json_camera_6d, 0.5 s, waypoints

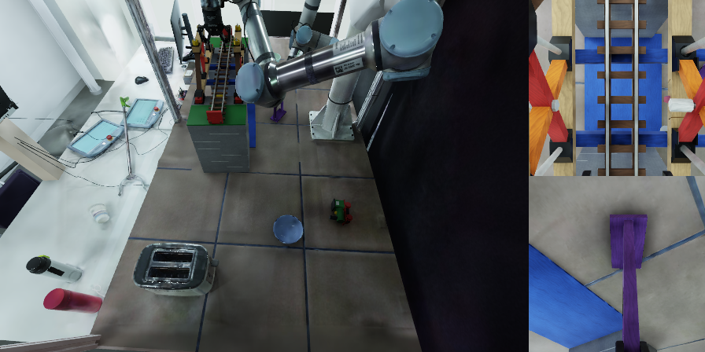R 104 -519 1345, -38 86 33, 81 49 -33, 15. L -212 -575 1028, -1 57 82, 100 -2 2, 62. Camera 1019, 1 -57 -82
{"right": {"position": [0.104, -0.519, 1.345], "rotation": [0.441, -0.142, 0.886, 0.811, 0.487, -0.326], "gripper": 0.015}, "left": {"position": [-0.212, -0.575, 1.028], "rotation": [-0.027, -0.823, 0.568, 1.000, -0.017, 0.023], "gripper": 0.062}}

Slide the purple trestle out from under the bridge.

{"right": {"position": [0.120, -0.522, 1.352], "rotation": [0.405, -0.167, 0.899, 0.846, 0.442, -0.299], "gripper": 0.000}, "left": {"position": [-0.212, -0.575, 1.027], "rotation": [-0.027, -0.823, 0.567, 1.000, -0.017, 0.023], "gripper": 0.062}}
